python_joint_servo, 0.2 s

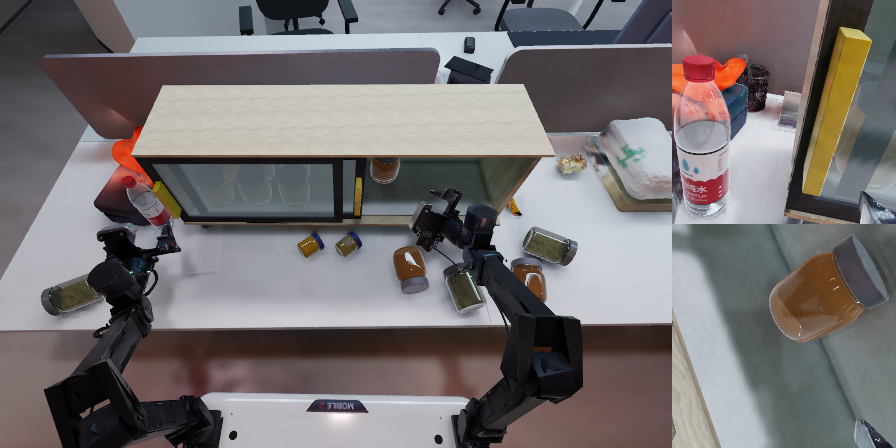R joints -2 100 61 16 -30 -65, 504 -228 166, 80 49 -35, 56 -38 74, 88. L joints 30 82 37 42 24 -6, 409 459 210, 99 12 -9, 13 -98 13, 88. Camera 6 -15 891, 52 2 -85, 2 -100 -1
right.servo_j([-0.029, 1.739, 1.067, 0.282, -0.517, -1.138])
right.gripper.move(0.088)
left.servo_j([0.529, 1.427, 0.648, 0.728, 0.411, -0.105])
left.gripper.move(0.088)

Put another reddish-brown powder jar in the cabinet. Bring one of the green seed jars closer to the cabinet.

right.servo_j([-0.011, 1.759, 1.138, 0.033, -0.466, -1.362])
right.gripper.move(0.089)
left.servo_j([0.564, 1.402, 0.700, 0.539, 0.345, -0.202])
left.gripper.move(0.089)
